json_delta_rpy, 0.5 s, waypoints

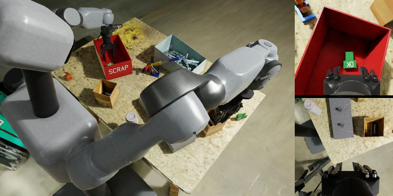R 450 -366 339, -14 3 -99, 93 -35 -14, 35. L 537 478 56, -16 -17 -97, -98 9 15, 59. Camera -48 -480 1045, 43 44 -79, 71 -70 0

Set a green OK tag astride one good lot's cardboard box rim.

{"right": {"position": {"x": -0.1, "y": 0.0, "z": 0.0}, "grip": 0.40}, "left": {"position": {"x": -6.2, "y": -4.9, "z": -30.2}, "rotation": {"roll": 0.1, "pitch": 0.3, "yaw": 0.0}, "grip": 0.67}}
